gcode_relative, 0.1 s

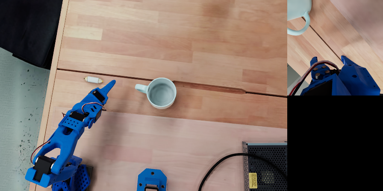R 240 -41 57, 56 -9 -82, -62 62 -49, 50. Camera 168 -233 853, 10 10 -99, 20 -98 -8

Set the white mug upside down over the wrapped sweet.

G91 G1 X-2.9 Y-9.1 Z0.9 A3.1 B-4.1 C-6.5 S60.1
